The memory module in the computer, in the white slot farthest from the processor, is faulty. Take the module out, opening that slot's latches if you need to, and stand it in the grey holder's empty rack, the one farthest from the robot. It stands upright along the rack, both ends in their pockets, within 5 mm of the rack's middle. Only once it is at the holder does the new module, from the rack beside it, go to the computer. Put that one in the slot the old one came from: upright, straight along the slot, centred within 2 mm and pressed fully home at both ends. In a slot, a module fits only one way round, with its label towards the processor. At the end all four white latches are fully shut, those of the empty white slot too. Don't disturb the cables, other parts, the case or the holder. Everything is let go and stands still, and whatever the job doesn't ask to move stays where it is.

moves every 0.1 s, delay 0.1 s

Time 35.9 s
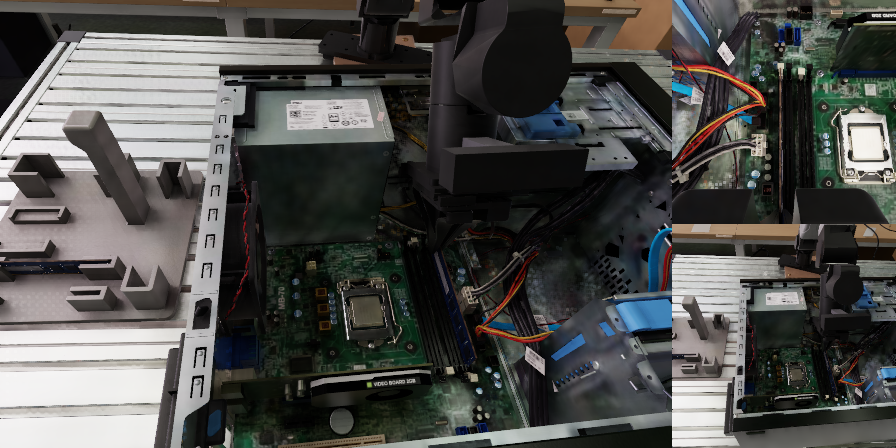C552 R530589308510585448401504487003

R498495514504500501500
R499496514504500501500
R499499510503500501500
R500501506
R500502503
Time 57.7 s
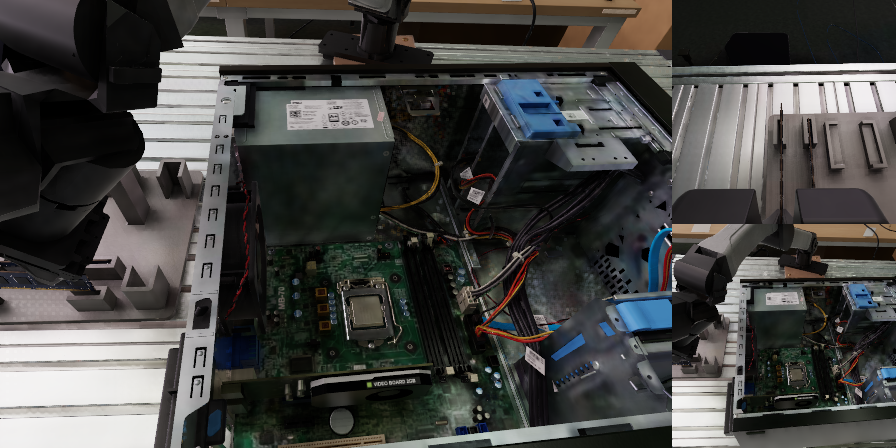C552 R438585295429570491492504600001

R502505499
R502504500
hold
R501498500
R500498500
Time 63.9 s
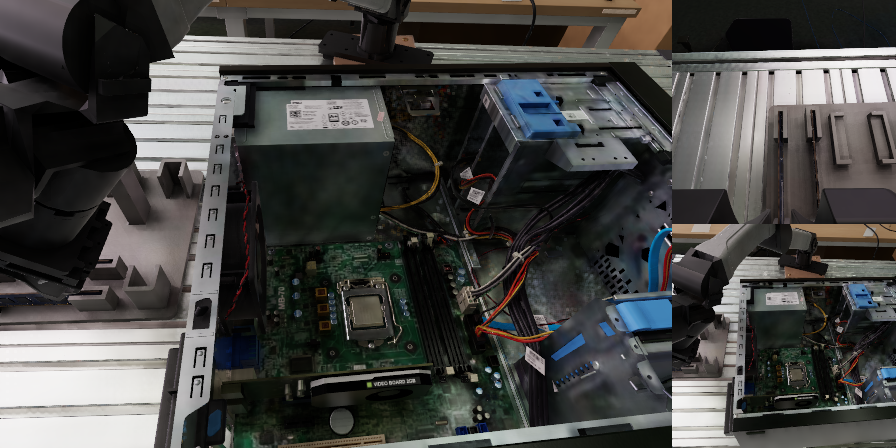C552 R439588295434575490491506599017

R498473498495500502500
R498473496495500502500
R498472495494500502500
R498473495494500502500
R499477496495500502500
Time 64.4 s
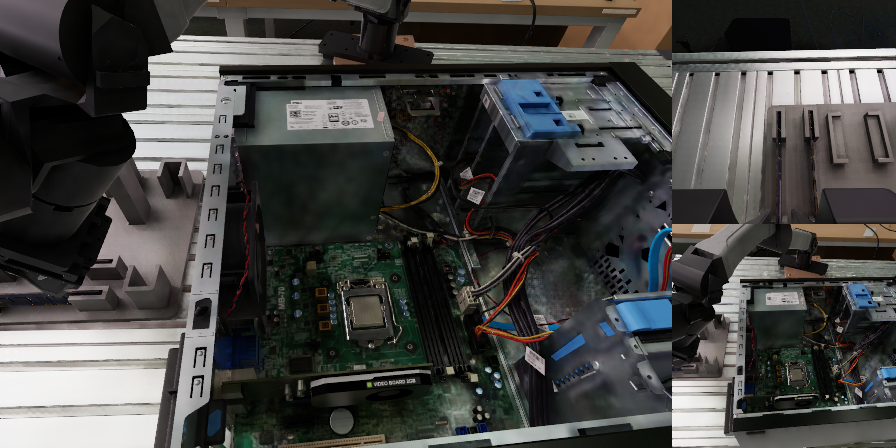C552 R439586295434574489492507599017

R499484497496499502500
R500494498
R500503498
R500510499
R501512500
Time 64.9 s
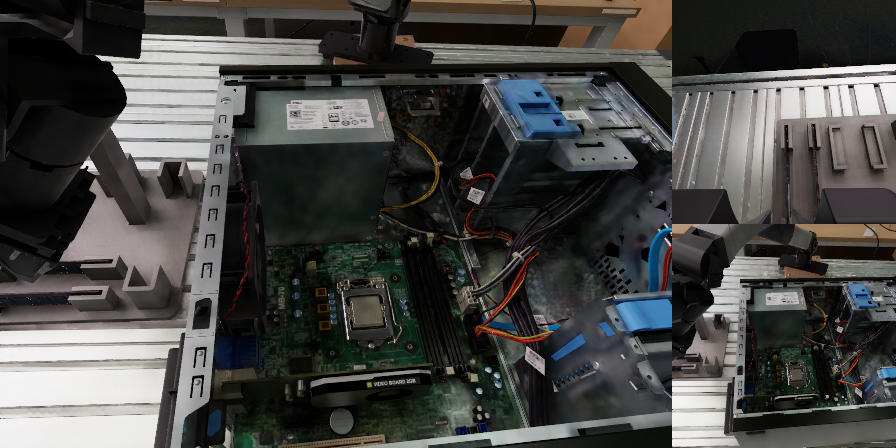C552 R438579294432572486491512599017

R501512500
R501511500
R501508500
R500508500
R500507500
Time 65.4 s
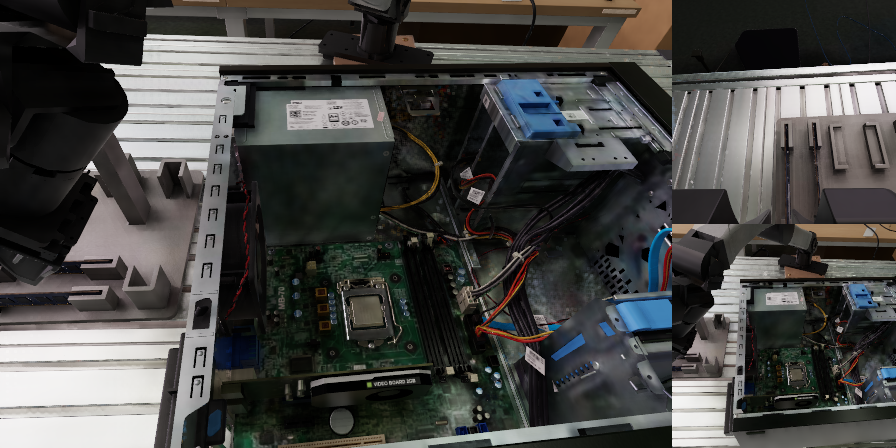C552 R438580294432572485491512599017

R500508500
R501507501
R501507501
R500504501
R500502501
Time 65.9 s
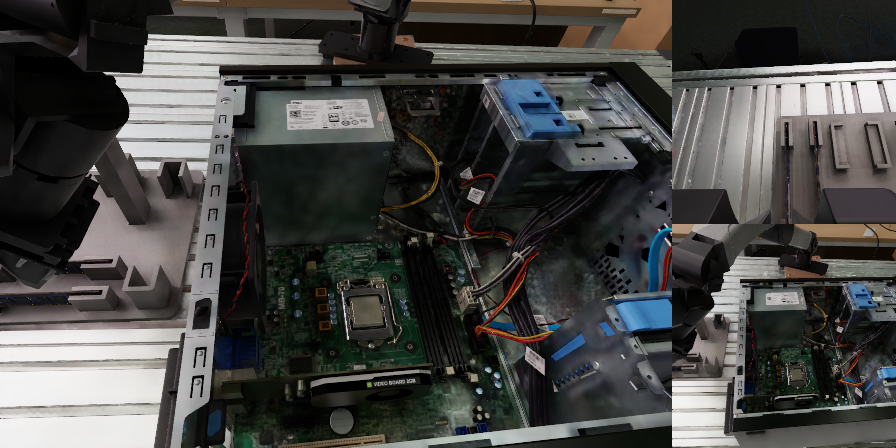C552 R438581294433573486491511599017

R500502500
hold
hold
hold
R500496500
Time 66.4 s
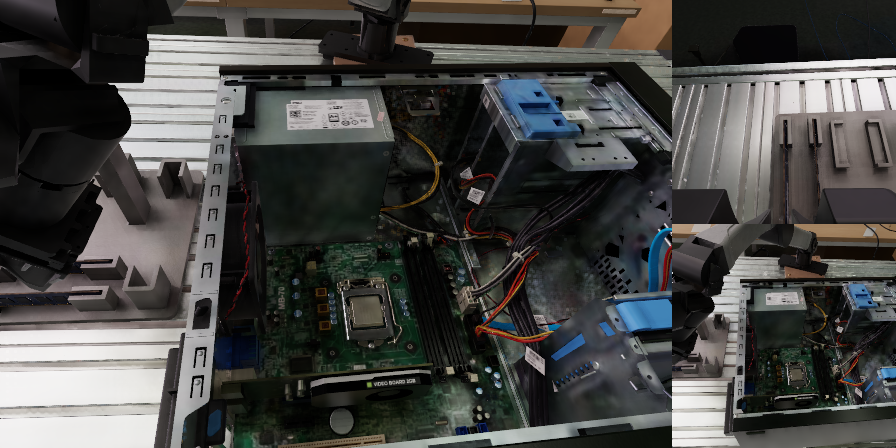C552 R438583294433573486491510599017

R500496500
R500496500
R494495506499500497500
R488495513499500494500
R483495519498500492500
R480495522498500491500
R486496519499499492500
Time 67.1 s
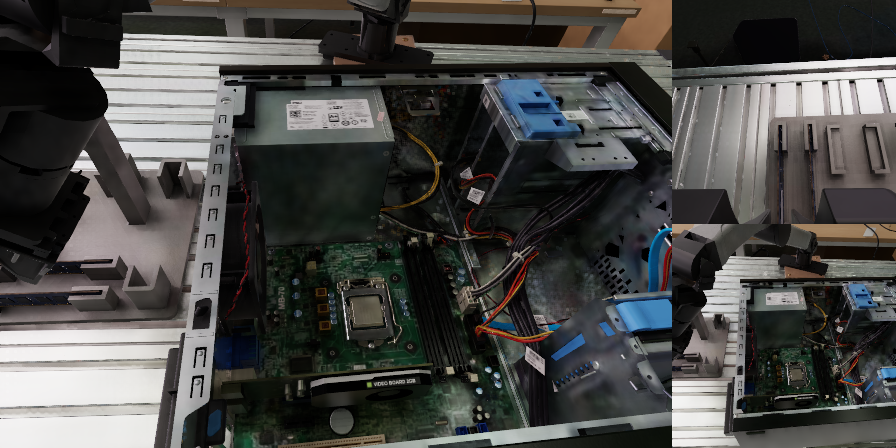C552 R435582296437576485492512599017

R493496515500498493500
R498495509500497495500
R500495506500497496500
R500494505499498497500
R500496504500499498500
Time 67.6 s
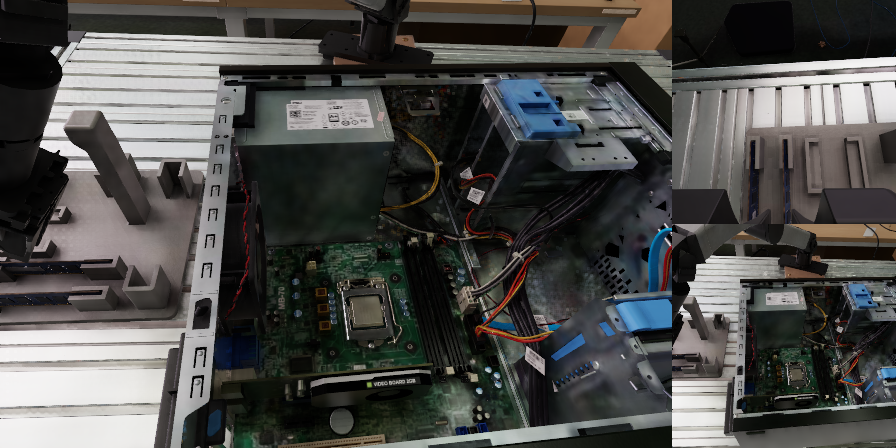C552 R431584302443581485492512599017

R500498504
R499501505502500499500
R499502505
R499502505
R498502505
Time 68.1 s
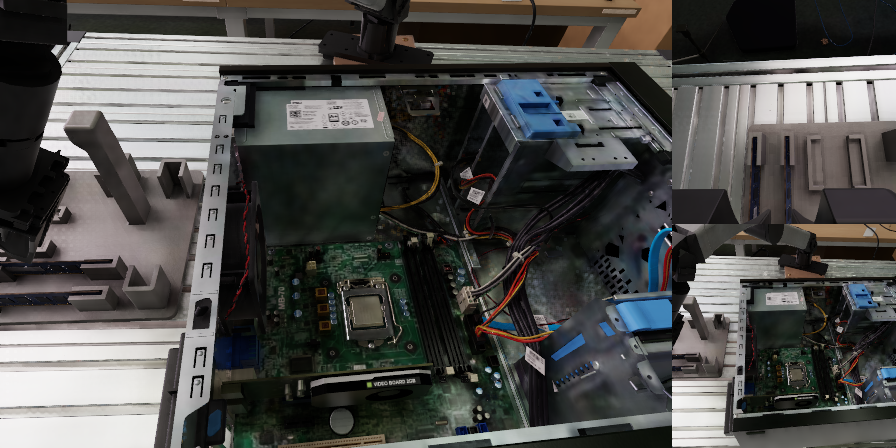C552 R431584302444581485491512599017

R498502505
R499502505
R498502505
R499502504
R499502503
R500502502
hold
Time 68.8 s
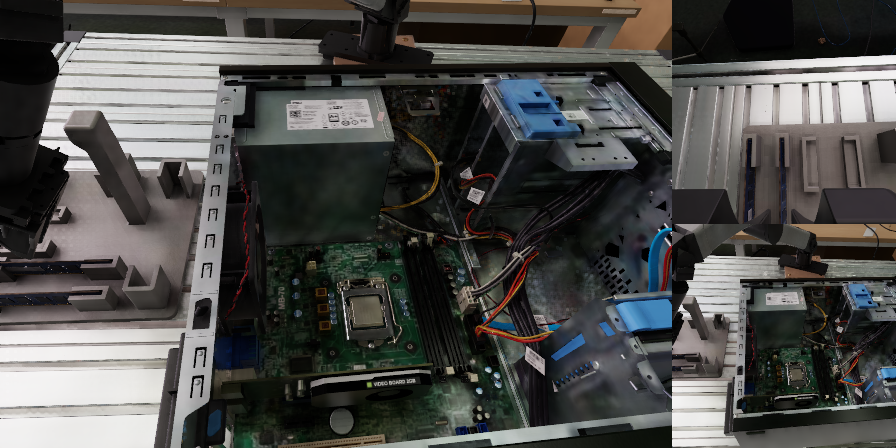C552 R431584303444582486492511599017

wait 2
R500505500501500500500
R500510500
R500513500503500501500
R500516499503500501500
R499512498
R498510498
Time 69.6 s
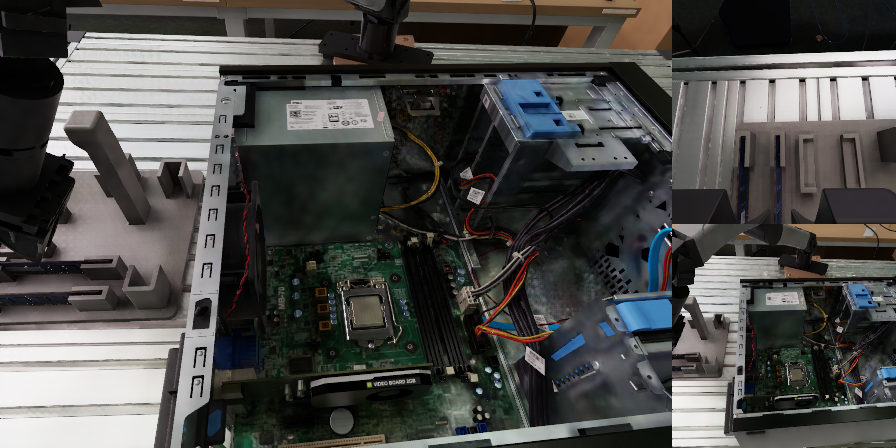C552 R431588304445583488492509599017

R498508497501501502500
R498507497
R498507497
R497506497500500502500
R497502496
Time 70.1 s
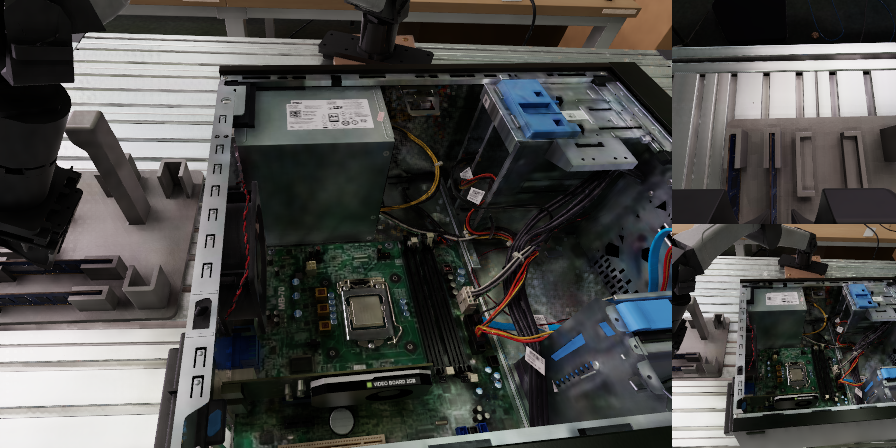C552 R431591305446583490492507599017

R497502496
R498502497
R498502497
R498500496
R498499496
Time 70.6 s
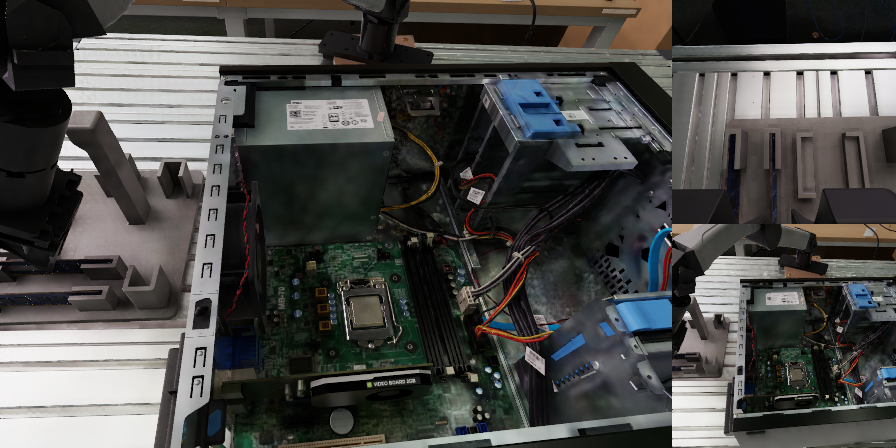C552 R431592304446583490492507599017

R498500497
R499500498
hold
hold
R502501500
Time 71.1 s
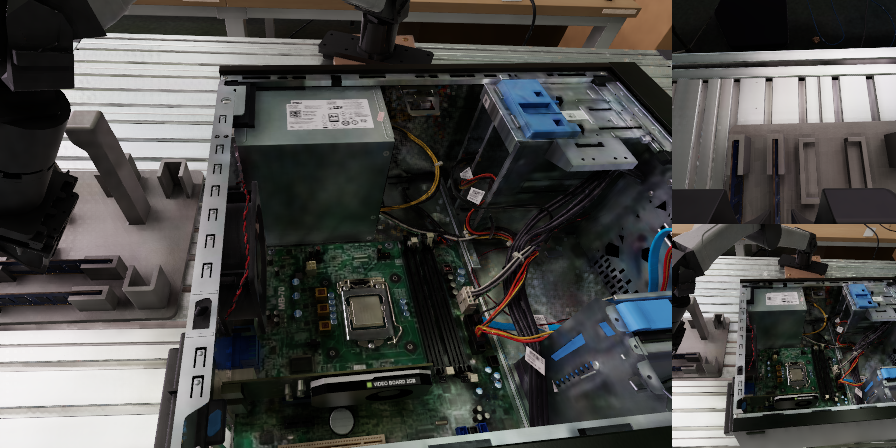C552 R430592304444582490492507599017

R502501500
hold
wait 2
R501500500501500500483
R501500501501500500483
hold
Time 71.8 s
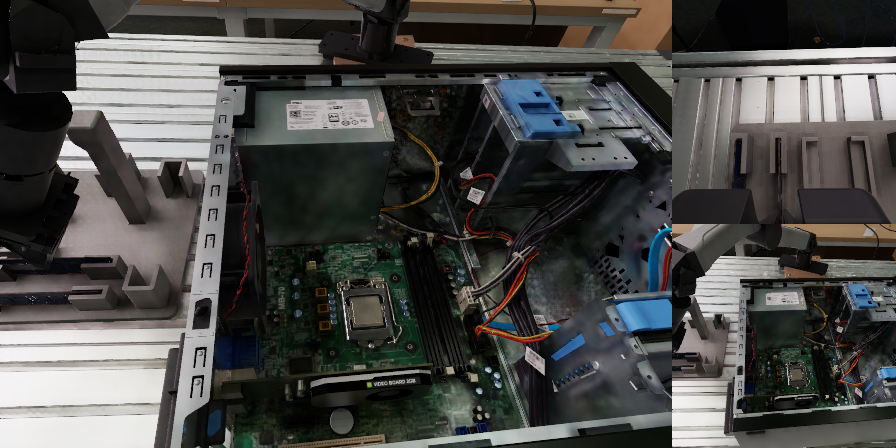C552 R430592303443582489492507599001

R500501503
R500501503
R500501503
R500501502
R500501502
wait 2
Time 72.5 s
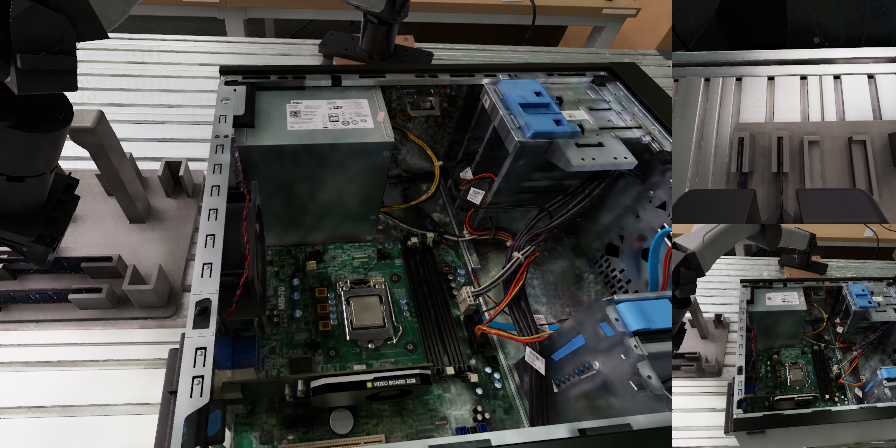C552 R430592303444582490492507599001

hold
R500498501
R500495501499500500499
R500493501
R500491500498500500499
R501488500
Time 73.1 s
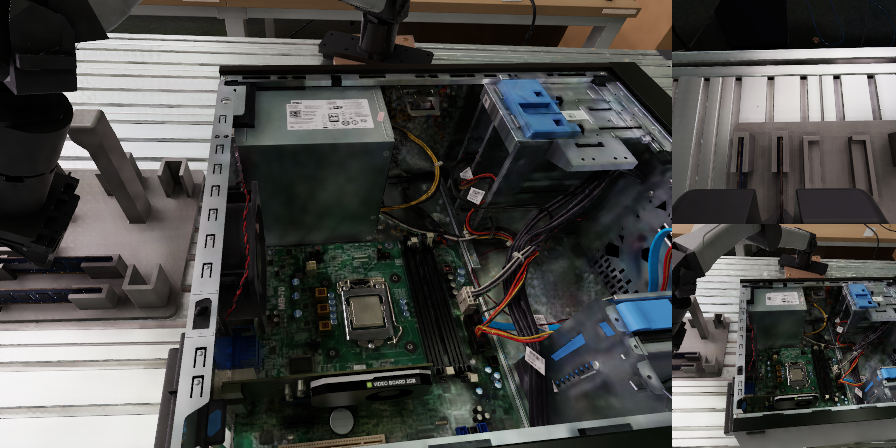C552 R430592303444582490492507599001

R501486499497500499499
R501484499497500499499
R501481498496500500499
R501481497495500500499
R501480497495500500499
R501476497494500500499
R501471497493500500499
R501471497493500500499
R501472497493500500499
R501472497493500500499
R501472497493500500499
R501471497493500500499
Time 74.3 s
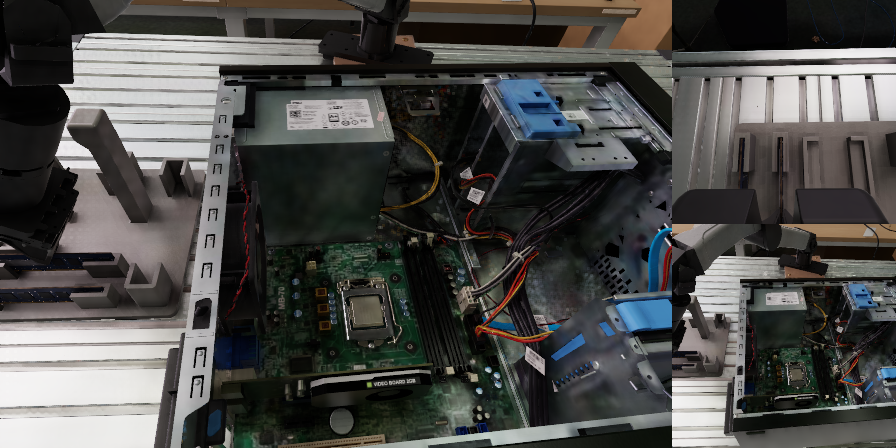C552 R430591304444582490492507599001

R501471497493500500499
R500473496494500501499
R500478496495500501499
R499487496496500501499
R498495496
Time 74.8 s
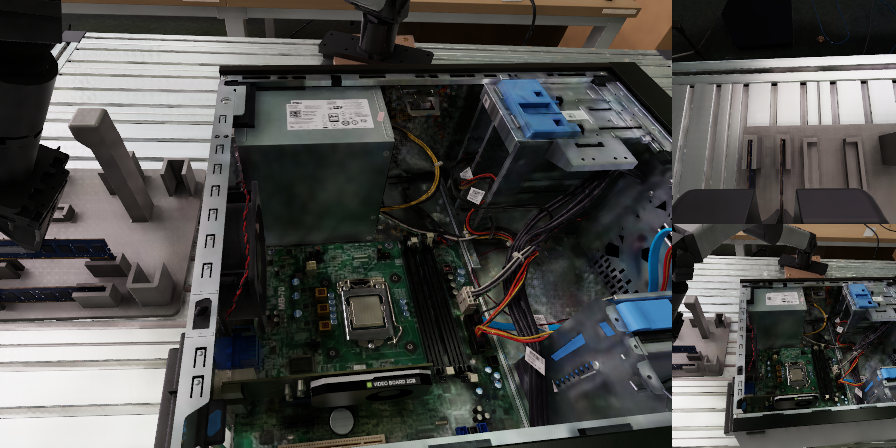C552 R431584303445582486491511599001

R498501498
R497502498
R497502499
R497502498
R497502498
R497502499
R498503499
R498504499
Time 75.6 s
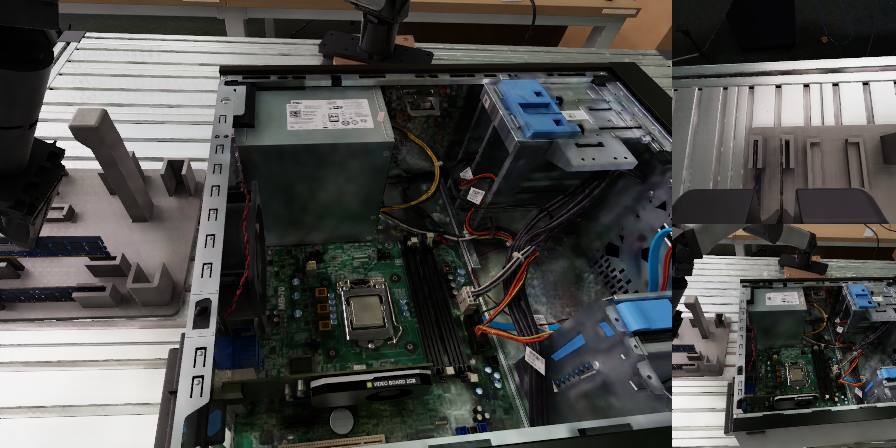C552 R431583303445582484491513599001

R498504500
R499504501
R499504501
R499504501
R500504501
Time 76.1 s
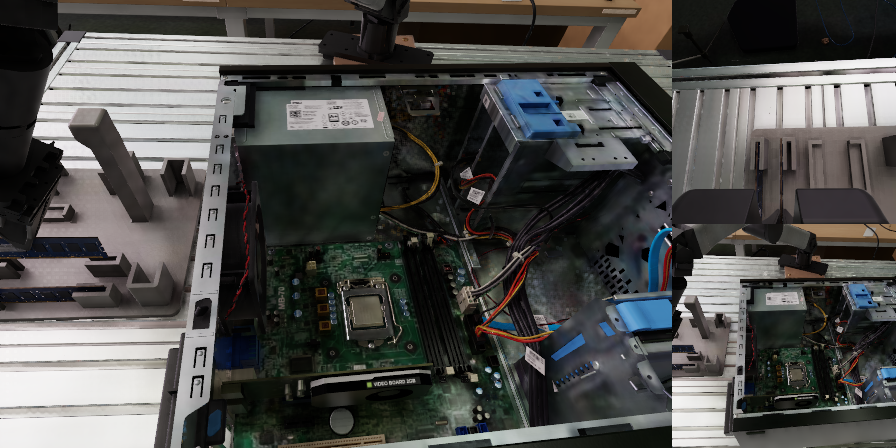C552 R430582302444582484491514599001

R500504501
R501504501
R502485500498501502499
R503465499494501503499
R504445498490501505499
R506424496486501506499
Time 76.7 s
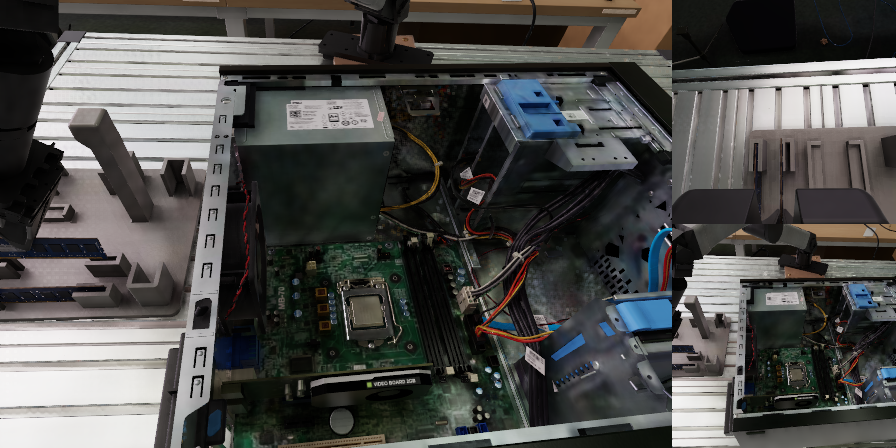C552 R431582303444581485493514599001

R505427495486501506499
R510420496483500504499
R515418499480498501499
R527416503479496497499
R535414506478495496499
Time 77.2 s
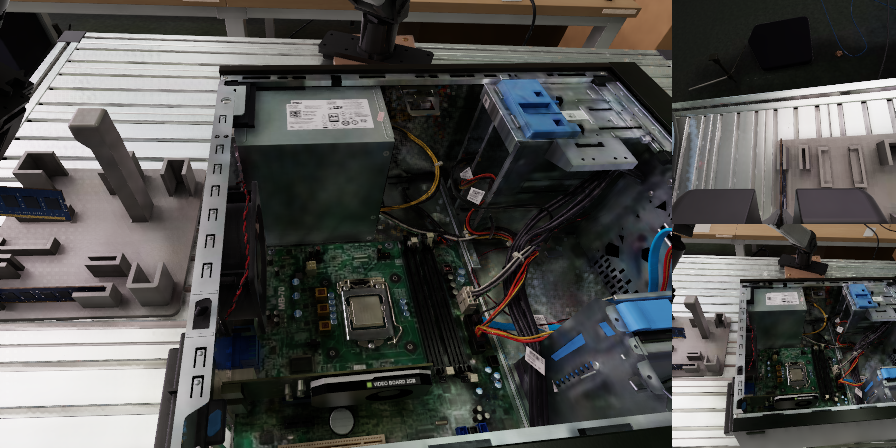C552 R432561302440576473493528596001

R528434504483496497499
R535455502490497496499
R541474500495497495499
R550485503499497493499
R547486504500497494499
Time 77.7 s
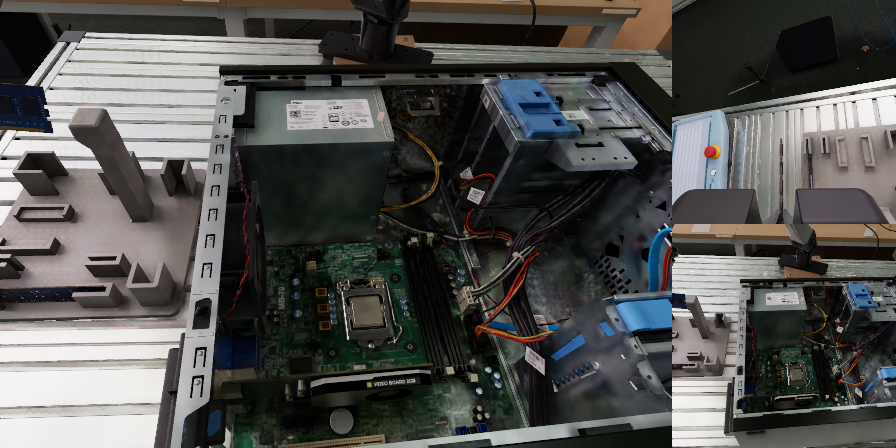C552 R440542303442571461493543590001

R549482506501497496499
R549480509502498497499
R552483514504499497499
R543486513504500498499
R544488517505500498499
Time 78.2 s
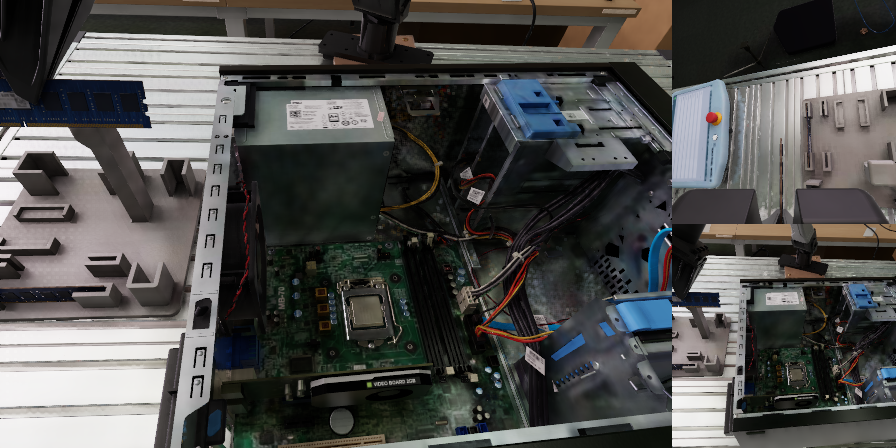C552 R458540302447576462491540591001

R543489520506501499499
R548489524507501499499
R541487520505500500499
R541485523505500500499
R539486527505500501499
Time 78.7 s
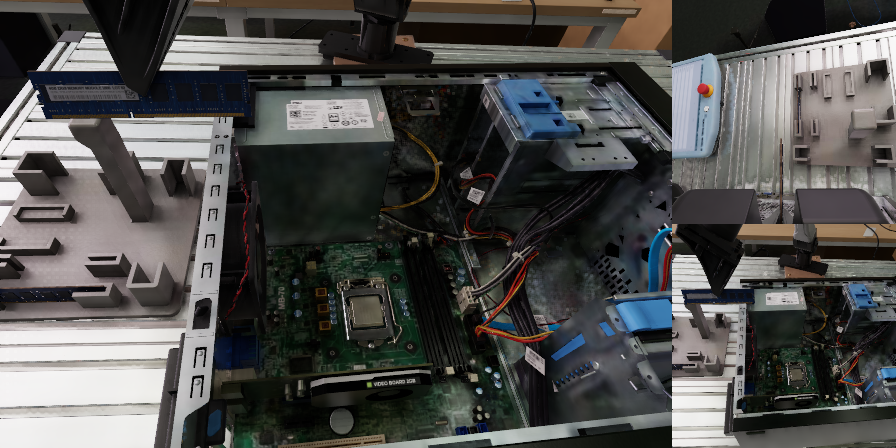C552 R473540305448579466490533594001

R543487531507500501499
R536487527505500501499
R537488527505499502499
R536492531507500503499
R540494536509500503499
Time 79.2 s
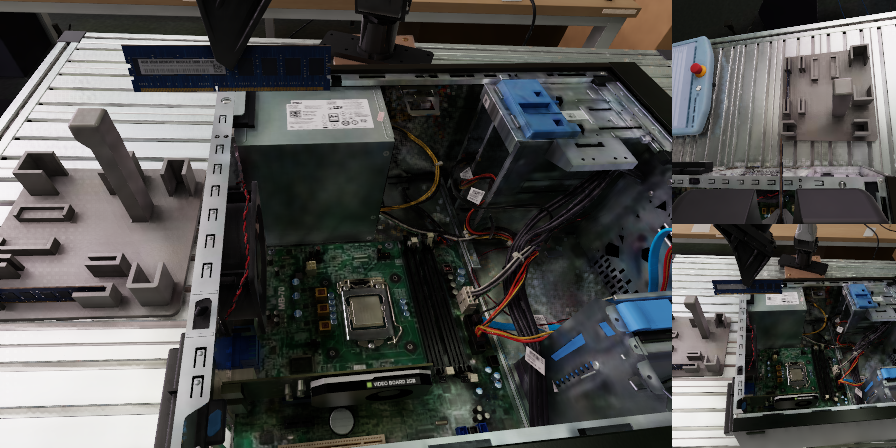C552 R485538311447580471488527596001

R532492529506500502499
R529500529507500502499
R526507530509501502499
R527512530510501503499
R521506523507501502499
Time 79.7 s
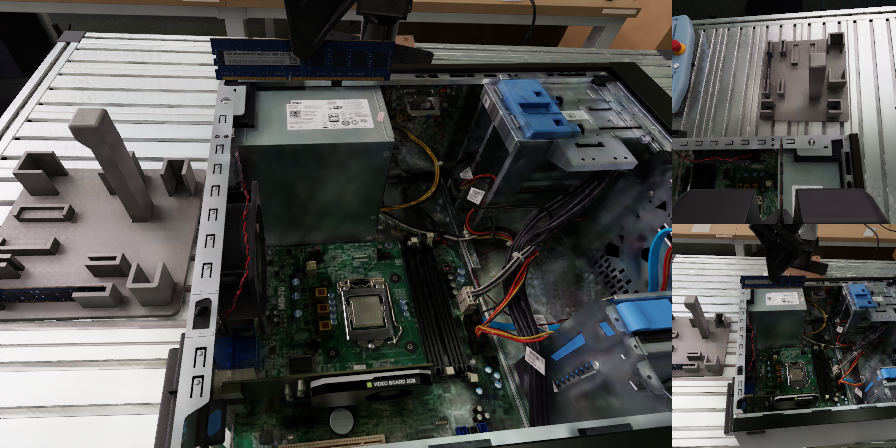C552 R498542320445581481486513598001

R517505519505501502499
R511503517503501501499
R510506517504501501499
R510505516504501501499
R510500512
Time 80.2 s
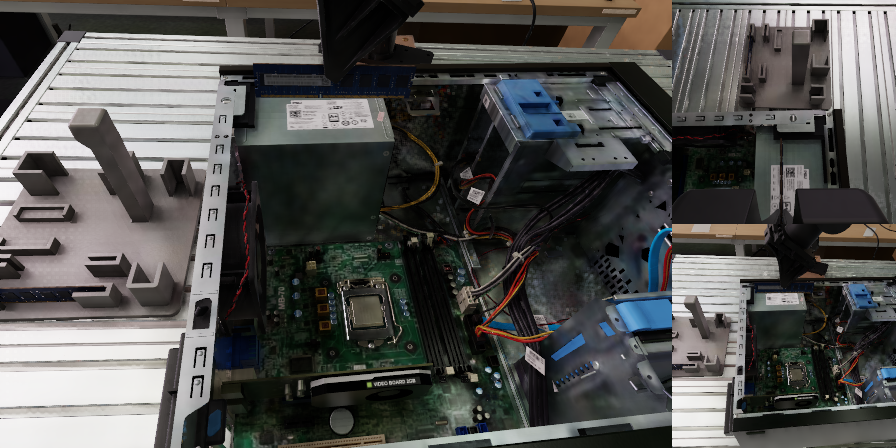C552 R502548323444582488487506599001

R508500511
R505501510501500501499
R503501509
R504499506499499501499
R504499504
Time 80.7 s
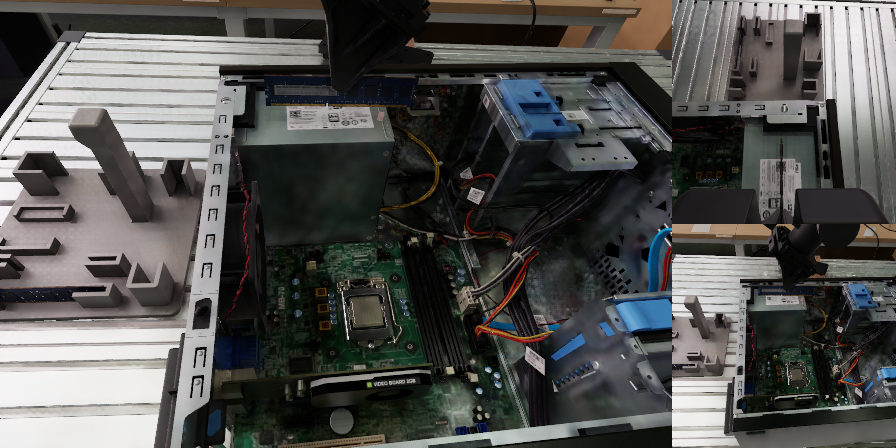C552 R503552326443582492488501599001

R504496503
R504493503
R504492503
R505492503
R505492503
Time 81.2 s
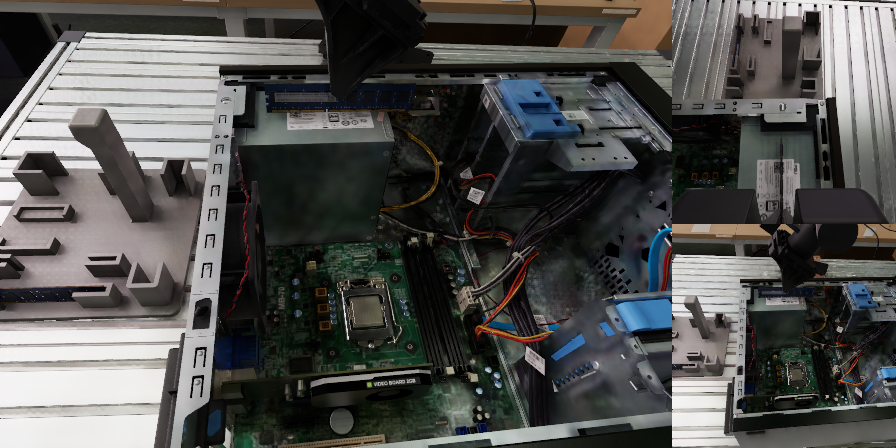C552 R503553326443582492488501599001

R505492503
R504492503
R502494502
R500497502
hold
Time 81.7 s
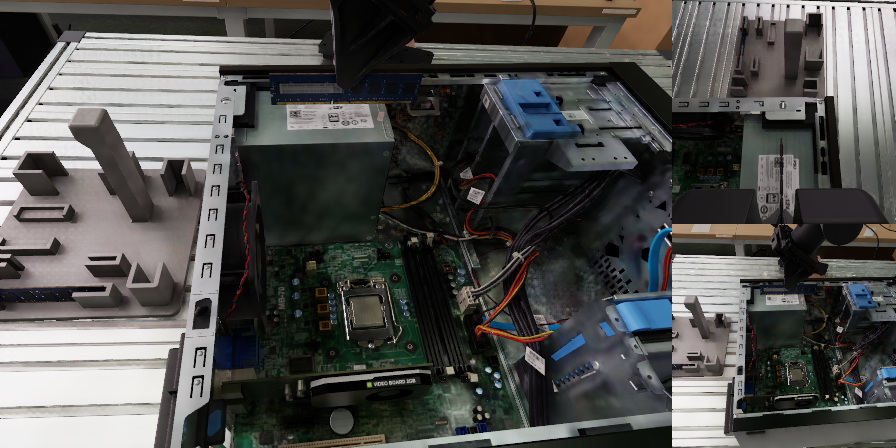C552 R504551326443581489486504599001

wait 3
R500503500502500500499
R500505500
R500507500
R500509500503500500499
R500510500504500500499
R500510499503500500499
R500510499503500500499
